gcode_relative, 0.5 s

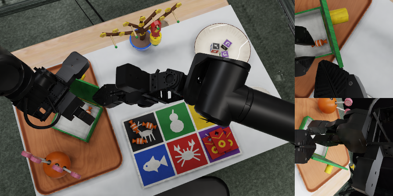R 354 165 135, 2 79 -62, 100 -2 0, 0. L 319 216 70, -4 -14 -99, -60 -79 14, 25. Camera 150 39 877, 26 0 -96, -1 -100 0

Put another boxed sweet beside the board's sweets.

T2 G91 G1 X13.7 Y8.4 Z-0.3 A-3.1 B4.3 C8.2 S24.6
